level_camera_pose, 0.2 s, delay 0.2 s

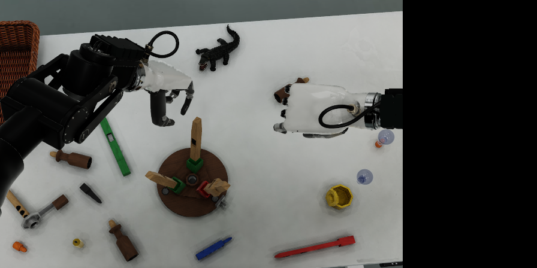R 168 751 306, -14 95 -26, -99 -12 11, 30, tips -66 117 167, -74 171 184, -68 118 134, -87 121 123, -107 124 112. L -45 783 350, 28 82 -49, 58 27 77, 26, tips 29 116 189, 31 178 200, 38 127 148, 59 132 142, 80 135 135. Camera 931, 0 93 38, 100 0 0
R542688326486595474401488511030t500500500i500500500m500500500r500500500l500500500 L489696338528582451558527577026t500500500i500500500m500500500r500500500l500500500

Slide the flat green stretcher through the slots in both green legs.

R542688326486595474401488511036i500499500 L485697337524585453558526577032
